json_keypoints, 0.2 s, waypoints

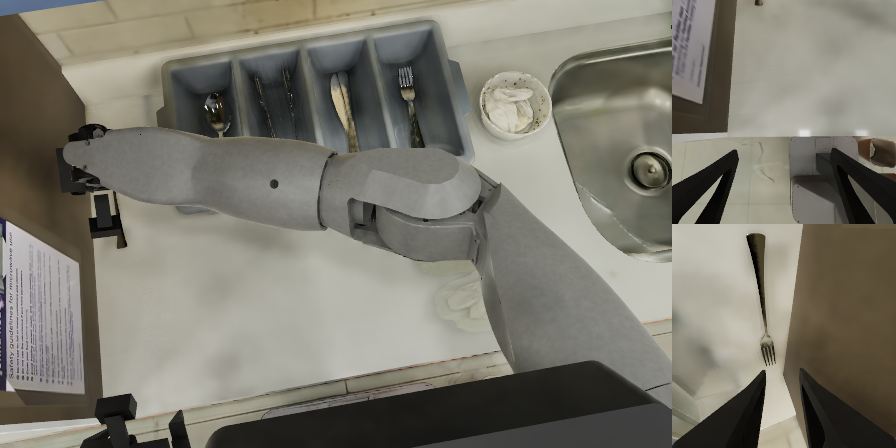R 585 362 107, 28 33 -90, -8 94 32, 33. L 186 303 110, 57 -1 -82, 1 -100 1, 89. Camera 177 33 991, 29 -5 -96, -16 -99 0
{"right": {"points": [551.2, 321.4, 214.4, 587.5, 336.3, 97.9, 583.0, 386.7, 115.2]}, "left": {"points": [117.9, 303.7, 208.3, 186.4, 248.4, 110.2, 185.8, 357.8, 109.1]}}

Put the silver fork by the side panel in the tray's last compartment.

{"right": {"points": [556.7, 327.1, 144.9, 592.9, 343.5, 29.3, 589.1, 387.8, 43.8]}, "left": {"points": [116.3, 302.6, 206.7, 185.8, 247.7, 109.0, 185.0, 357.1, 108.3]}}
